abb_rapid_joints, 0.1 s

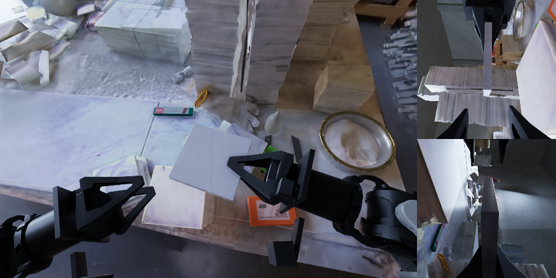R joints -2 -39 37 103 64 33 -11, 457 -5 170, 32 95 -1, 1 1 100, 11. L joints -21 39 -13 -109 -67 -37 -15, 413 133 169, 51 -86 1, -3 -4 -100, 40. Camera 349 8 448, 47 10 -88, 7 -99 -7
T_ROB_R: MoveAbsJ [-2.0,-39.1,36.6,102.6,63.7,33.5,-10.9], vmax, fine, tool0;
T_ROB_R: g_MoveTo 10.9;
T_ROB_L: MoveAbsJ [-20.9,38.7,-13.4,-109.0,-66.5,-36.5,-15.1], vmax, fine, tool0;
T_ROB_L: g_MoveTo 40.1;

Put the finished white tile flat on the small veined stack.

T_ROB_R: MoveAbsJ [-2.2,-39.7,37.1,102.7,64.0,32.9,-11.5], vmax, fine, tool0;
T_ROB_R: g_MoveTo 0.0;
T_ROB_L: MoveAbsJ [-18.8,41.6,-16.3,-108.8,-67.7,-35.5,-16.3], vmax, fine, tool0;
T_ROB_L: g_MoveTo 40.3;
